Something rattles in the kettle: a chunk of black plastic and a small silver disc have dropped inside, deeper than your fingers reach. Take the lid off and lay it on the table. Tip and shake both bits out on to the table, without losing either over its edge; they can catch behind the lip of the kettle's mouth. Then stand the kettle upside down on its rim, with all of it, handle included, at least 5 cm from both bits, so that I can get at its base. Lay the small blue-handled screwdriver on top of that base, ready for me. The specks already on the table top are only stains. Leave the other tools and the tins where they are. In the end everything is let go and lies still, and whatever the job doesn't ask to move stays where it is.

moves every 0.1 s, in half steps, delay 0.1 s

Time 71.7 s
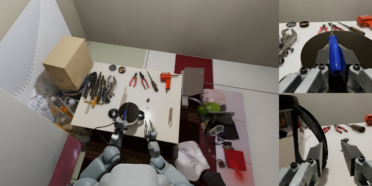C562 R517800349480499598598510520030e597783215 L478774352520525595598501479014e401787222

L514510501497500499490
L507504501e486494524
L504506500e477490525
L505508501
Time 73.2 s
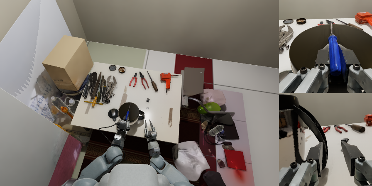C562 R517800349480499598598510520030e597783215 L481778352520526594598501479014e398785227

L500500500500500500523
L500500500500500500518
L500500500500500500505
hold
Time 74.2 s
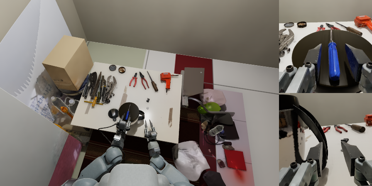C562 R517800349480499598598510520030e597783215 L481772351520521596598501479035e397784226

L485462449520496495500
L488476459516496496500
L494492478508498498500
L500506491
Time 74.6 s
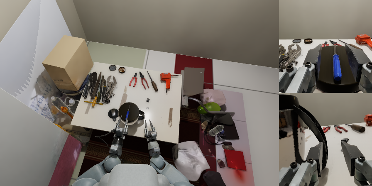C562 R517800349480499598598510520030e597783215 L477764343517506598598500482035e391779219

hold
hold
hold
hold
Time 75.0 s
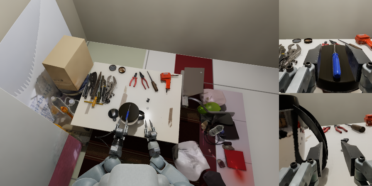C562 R517800349480499598598510520030e597783215 L477764342518505598598500482035e390779218

hold
hold
hold
hold
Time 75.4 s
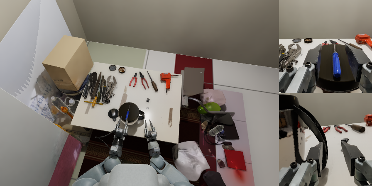C562 R517800349480499598598510520030e597783215 L477764342517505598598500482035e390779218

hold
hold
hold
hold
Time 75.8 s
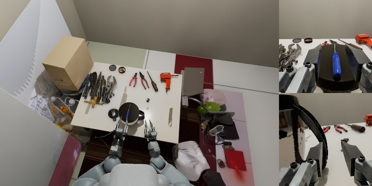C562 R517800349480499598598510520030e597783215 L477764342517505598598500482035e390779218

done
